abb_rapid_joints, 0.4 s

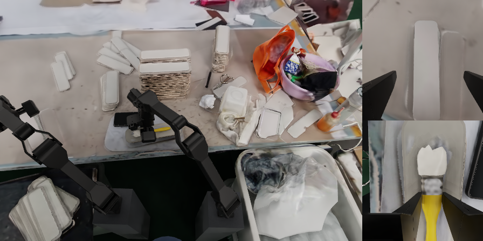R joints 44 136 122 -72 -8 -58, 326 125 47, -4 15 -99, 97 23 -1, 24. L joints 57 124 117 -56 9 16, 308 657 145, 38 30 -87, 63 -78 0, 86. Camera -180 -38 947, 54 0 -84, 3 -100 2
T_ROB_R: MoveAbsJ [44.4,136.2,122.4,-71.6,-7.9,-58.2], vmax, fine, tool0;
T_ROB_R: g_MoveTo 23.6;
T_ROB_L: MoveAbsJ [57.1,123.8,117.4,-55.9,9.2,16.1], vmax, fine, tool0;
T_ROB_L: g_MoveTo 86.0;

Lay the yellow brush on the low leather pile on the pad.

T_ROB_R: MoveAbsJ [44.5,136.1,122.2,-71.5,-7.9,-58.1], vmax, fine, tool0;
T_ROB_R: g_MoveTo 50.1;
T_ROB_L: g_MoveTo 85.9;
